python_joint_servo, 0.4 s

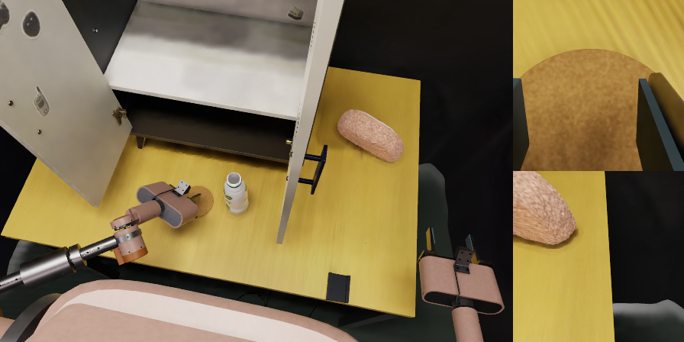R joints 61 -73 -79 -120 19 24 -1, 373 -421 277, 93 -1 -36, -1 -100 3, 78. L joints 79 70 -35 -93 3 49 -38, 434 219 78, 59 -27 -76, -42 -91 0, 31. Camera 68 -43 1132, 41 8 -91, 19 -98 0
right.servo_j([1.068, -1.279, -1.383, -2.099, 0.337, 0.422, -0.021])
right.gripper.move(0.078)
left.servo_j([1.380, 1.216, -0.608, -1.620, 0.053, 0.847, -0.669])
left.gripper.move(0.031)

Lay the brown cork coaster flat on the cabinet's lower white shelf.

right.gripper.move(0.077)
left.servo_j([1.377, 1.229, -0.605, -1.586, 0.064, 0.824, -0.670])
left.gripper.move(0.030)
